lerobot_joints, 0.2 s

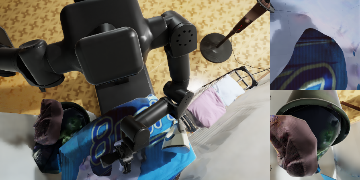R joints 47 -53 58 -62 6 -1 -76, -110 -496 -151, 80 -18 -58, 56 -13 82, 103. L joints -36 7 -66 -100 -10 71 -29, 438 -121 16, 39 -43 -81, -92 -22 -32, 102. Camera 270 11 938, -20 6 -98, 27 96 0
{"right_j1.pos": 47.4, "right_j2.pos": -53.2, "right_j3.pos": 58.0, "right_j4.pos": -61.9, "right_j5.pos": 6.4, "right_j6.pos": -1.4, "right_j7.pos": -75.7, "right_grip.pos": 96, "left_j1.pos": -36.1, "left_j2.pos": 7.5, "left_j3.pos": -66.4, "left_j4.pos": -100.4, "left_j5.pos": -10.0, "left_j6.pos": 71.1, "left_j7.pos": -29.1, "left_grip.pos": 96}

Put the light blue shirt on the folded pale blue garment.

{"right_j1.pos": 47.4, "right_j2.pos": -53.2, "right_j3.pos": 58.0, "right_j4.pos": -61.9, "right_j5.pos": 6.4, "right_j6.pos": -1.4, "right_j7.pos": -75.7, "right_grip.pos": 97, "left_j1.pos": -36.3, "left_j2.pos": 8.3, "left_j3.pos": -66.2, "left_j4.pos": -101.6, "left_j5.pos": -9.7, "left_j6.pos": 72.6, "left_j7.pos": -30.0, "left_grip.pos": 69}
